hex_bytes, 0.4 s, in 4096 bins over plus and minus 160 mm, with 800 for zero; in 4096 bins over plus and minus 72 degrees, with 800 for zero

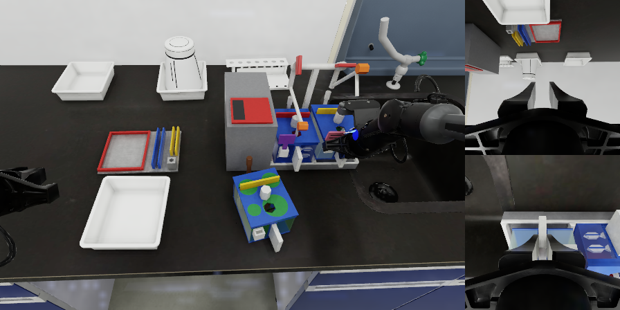R 298 508 452, -4 91 42, -100 -2 -6, 10. L -296 335 243, 5 54 84, -100 2 5, 20. Camera 604, 2 75 66, 100 -3 0

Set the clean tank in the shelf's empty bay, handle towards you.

8708078B47FD80A7FFFFF800800800800800800C4A
